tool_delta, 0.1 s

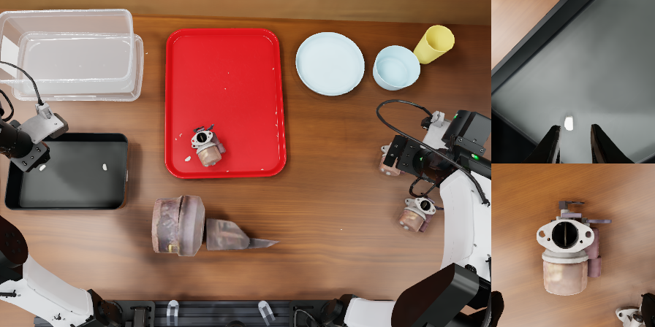R 409 765 188, 13 94 30, 93 -1 -37, 92. L -434 818 201, 1 100 0, 76 -1 -65, 21. Camera 877, 5 97 22, 100 -5 0

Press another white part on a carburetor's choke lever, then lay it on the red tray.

R503498511503500499501 L489497505500498499501
